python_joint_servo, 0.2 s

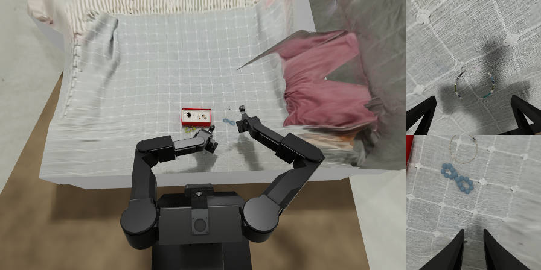R joints -69 48 89 -92 -84 -30 53, 511 -262 101, 33 9 -94, 26 -97 0, 24. L joints 60 -7 -89 83 67 47 -80, 415 -39 42, 1 -1 -100, -50 -86 0, 94. Camera -1 0 1235, 38 -3 -93, -4 -100 1
right.servo_j([-1.202, 0.841, 1.561, -1.607, -1.458, -0.521, 0.933])
right.gripper.move(0.024)
left.servo_j([1.043, -0.118, -1.558, 1.454, 1.174, 0.827, -1.401])
left.gripper.move(0.094)

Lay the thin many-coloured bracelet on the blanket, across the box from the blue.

right.gripper.move(0.026)
left.servo_j([1.046, -0.115, -1.596, 1.427, 1.247, 0.825, -1.338])
left.gripper.move(0.093)
